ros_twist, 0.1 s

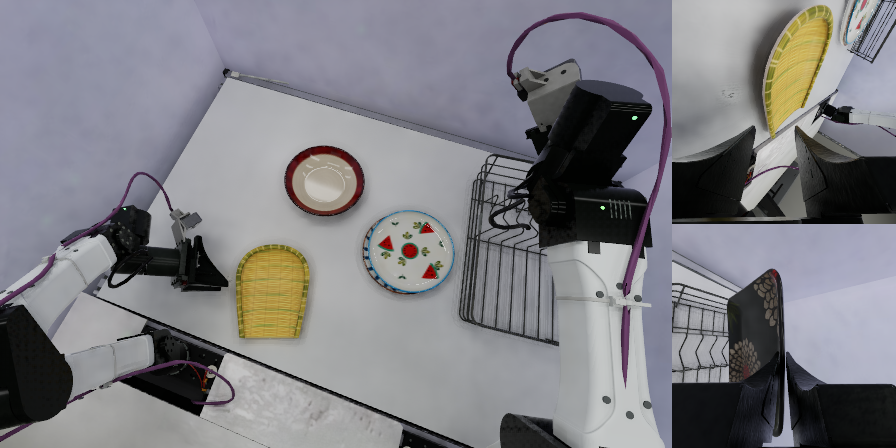R 543 -292 333, 84 -37 -40, 10 -62 78, 6. L 178 266 67, 32 -72 -62, 25 -57 79, 45. Camera 159 -21 748, 32 12 -94, 33 -94 -1

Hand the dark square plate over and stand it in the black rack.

right_twist: {linear: {x: -0.019, y: -0.064, z: 0.001}, angular: {x: -0.38, y: 0.12, z: -0.28}}
right_gripper: {position: 0.000}
left_twist: {linear: {x: 0.000, y: 0.000, z: 0.000}, angular: {x: 0.00, y: 0.00, z: 0.00}}
left_gripper: {position: 0.046}
